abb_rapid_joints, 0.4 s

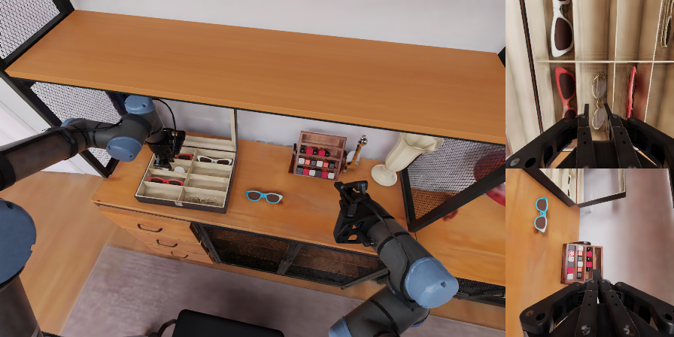R joints -50 -98 -132 24 77 -74, 574 -246 265, 81 39 -44, 47 3 88, 0. L joints -90 -124 -88 -58 90 86, 671 345 60, 0 0 -100, -100 -5 0, 25. Camera 217 -73 855, 52 10 -85, 19 -98 0
T_ROB_R: MoveAbsJ [-50.0,-98.4,-132.4,23.8,76.9,-74.0], vmax, fine, tool0;
T_ROB_R: g_MoveTo 0.4;
T_ROB_L: MoveAbsJ [-90.1,-123.9,-87.5,-58.4,90.2,86.2], vmax, fine, tool0;
T_ROB_L: g_MoveTo 24.8;

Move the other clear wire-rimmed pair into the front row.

T_ROB_R: g_MoveTo 0.2;
T_ROB_L: MoveAbsJ [-90.1,-124.6,-88.0,-57.2,90.2,86.2], vmax, fine, tool0;
T_ROB_L: g_MoveTo 24.7;
